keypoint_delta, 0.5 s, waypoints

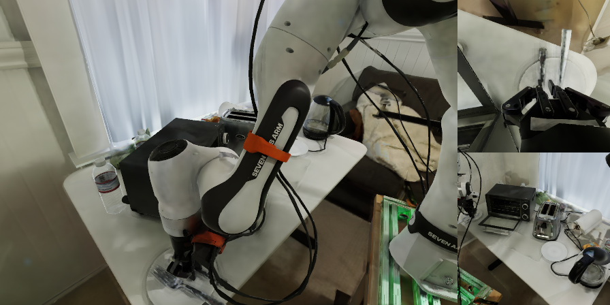R -76 542 329, 7 100 -3, -47 1 -88, 22. Camera 563, 1 52 85, 100 -2 0

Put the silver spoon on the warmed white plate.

R499501500497500496501499505
